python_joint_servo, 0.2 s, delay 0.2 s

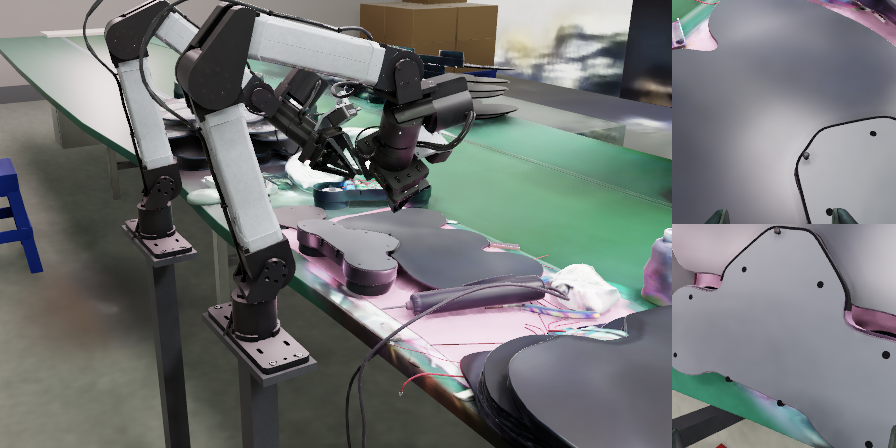R joints -10 75 61 -64 -37 -11, 258 -161 174, 25 57 -78, 16 -82 -55, 68. L joints -13 81 41 0 41 25, 324 35 147, 43 -76 -49, -85 -52 6, 34. Camera -371 -1055 526, 48 80 -35, 86 -52 0
right.servo_j([-0.172, 1.317, 1.059, -1.125, -0.644, -0.184])
right.gripper.move(0.068)
left.servo_j([-0.221, 1.409, 0.709, -0.002, 0.708, 0.428])
left.gripper.move(0.034)

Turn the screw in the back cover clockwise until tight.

right.servo_j([0.108, 1.801, 1.564, -1.483, -0.387, -0.990])
right.gripper.move(0.032)
left.servo_j([0.250, 1.338, 0.995, -0.827, 1.047, 1.056])
left.gripper.move(0.065)
